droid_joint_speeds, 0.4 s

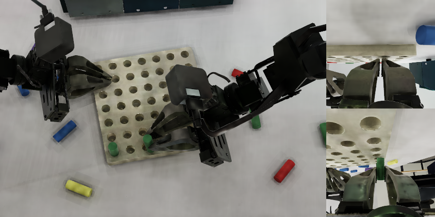R joints 24 34 35 87 53 -151, 248 19 43, -20 79 -58, -98 -18 9, 12. L joints -1 39 34 -92 55 160, 361 106 27, 17 -82 -55, 98 20 0, 2. Camera -1 5 702, 42 0 -91, 0 -100 0

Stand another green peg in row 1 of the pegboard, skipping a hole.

[0.00, 0.04, -0.03, 0.01, 0.00, -0.01, 1.00, 0.00, 0.00, 0.00, 0.00, 0.00, 0.00, 0.97]
